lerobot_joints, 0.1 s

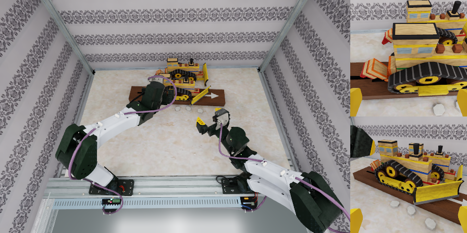R joints 31 56 10 44 4 0, 281 -144 181, 88 46 -5, 46 -89 1, 93. L joints -34 92 64 -3 -24 -17, 415 79 195, 87 -13 -48, -13 -99 4, 92. Camera -102 2 848, 49 1 -87, -1 -100 -1
{"right_j1.pos": 31.2, "right_j2.pos": 56.1, "right_j3.pos": 9.6, "right_j4.pos": 43.6, "right_j5.pos": 4.4, "right_j6.pos": 0.1, "right_grip.pos": 100, "left_j1.pos": -34.0, "left_j2.pos": 92.0, "left_j3.pos": 64.2, "left_j4.pos": -3.1, "left_j5.pos": -24.3, "left_j6.pos": -16.9, "left_grip.pos": 99}

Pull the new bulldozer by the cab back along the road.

{"right_j1.pos": 31.9, "right_j2.pos": 52.0, "right_j3.pos": 8.9, "right_j4.pos": 37.5, "right_j5.pos": 6.0, "right_j6.pos": 0.7, "right_grip.pos": 100, "left_j1.pos": -33.4, "left_j2.pos": 83.7, "left_j3.pos": 59.6, "left_j4.pos": -4.9, "left_j5.pos": -27.3, "left_j6.pos": -16.6, "left_grip.pos": 99}
